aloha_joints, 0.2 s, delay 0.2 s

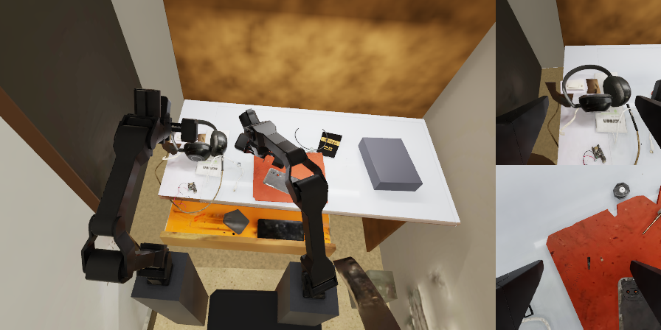R joints 28 122 94 -46 16 48, 436 -56 39, 36 -13 -92, -38 -93 -2, 86. L joints -1 70 75 -45 0 1, 353 226 274, 76 0 -65, -1 -100 -1, 86. Camera -196 -23 917, 56 2 -83, 8 -100 3
[-0.011, 1.223, 1.302, -0.781, -0.004, 0.010, 1.00, 0.484, 2.136, 1.640, -0.804, 0.287, 0.830, 1.00]

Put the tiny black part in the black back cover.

[-0.011, 1.223, 1.302, -0.781, -0.004, 0.010, 1.00, 0.482, 2.141, 1.626, -0.782, 0.290, 0.822, 0.22]
